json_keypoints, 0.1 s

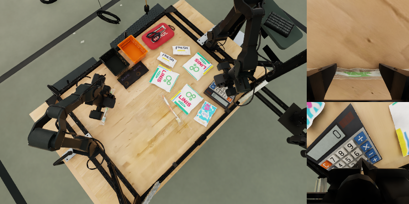R -224 -314 38, 1 -2 -100, 87 -50 1, 0. L 141 269 16, 0 1 -100, 57 -82 -1, 77. Camera -198 199 888, 18 -17 -97, -67 -74 0
{"right": {"points": [-225.4, -312.0, 158.4, -233.1, -308.8, 38.2, -215.7, -318.8, 38.5]}, "left": {"points": [141.5, 267.2, 135.7, 168.9, 228.8, 15.3, 113.8, 308.4, 16.2]}}

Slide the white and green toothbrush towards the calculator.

{"right": {"points": [-225.3, -312.1, 158.4, -233.1, -308.8, 38.3, -215.7, -318.8, 38.5]}, "left": {"points": [100.6, 243.0, 136.0, 130.5, 205.7, 15.5, 70.4, 282.8, 16.4]}}
